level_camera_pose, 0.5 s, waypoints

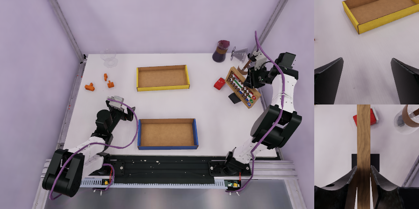R 436 773 562, -34 69 64, 90 5 42, 20. L -178 855 482, 40 13 91, 91 -1 -41, 82. Camera 966, -2 87 49, 100 2 0
R609693391466569564590505542020 L456714371540513591591499459082

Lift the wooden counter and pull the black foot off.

R591686390459566563585503553008 L455714371540513591591500460082
